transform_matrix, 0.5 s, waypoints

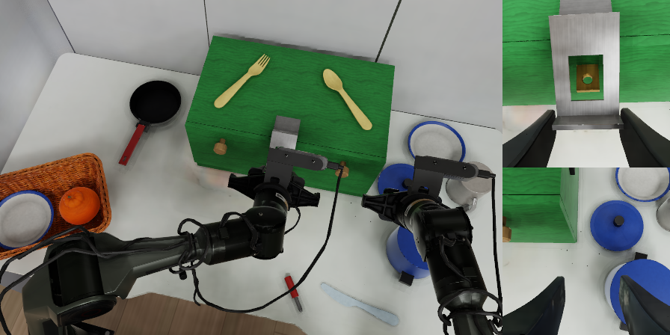R 350 -261 230, 53 -1 -85, -1 -100 0, 45. L 369 -28 203, 73 1 -68, -3 -100 -4, 50. Camera 12 -48 990, 42 8 -91, 20 -98 0
right matrix: 0.849 -0.007 0.529 0.350 -0.005 -1.000 -0.006 -0.261 0.529 0.002 -0.849 0.230; gripper: 0.045
left matrix: 0.680 -0.025 0.733 0.369 -0.049 -0.999 0.011 -0.028 0.732 -0.044 -0.680 0.203; gripper: 0.050

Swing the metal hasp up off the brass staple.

left matrix: 0.665 -0.012 0.747 0.396 -0.016 -1.000 -0.002 -0.029 0.746 -0.011 -0.665 0.271; gripper: 0.046
